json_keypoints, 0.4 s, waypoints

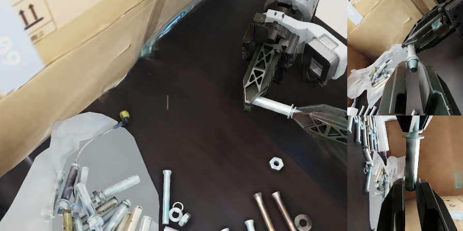R 271 -131 100, 90 45 -1, 8 -13 99, 10. L 244 -75 110, 39 -90 -16, -75 -21 -63, 12. Camera 503 12 562, -29 -35 -89, -77 64 0
{"right": {"points": [163.4, -184.4, 102.0, 269.6, -129.1, 85.4, 272.0, -133.0, 115.3]}, "left": {"points": [196.9, 33.9, 129.9, 232.4, -78.0, 100.3, 256.1, -71.3, 120.4]}}

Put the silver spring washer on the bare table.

{"right": {"points": [163.7, -183.9, 101.1, 270.9, -130.2, 90.3, 272.4, -132.8, 110.1]}, "left": {"points": [193.1, 43.6, 131.0, 228.1, -69.9, 109.6, 251.9, -60.5, 113.9]}}
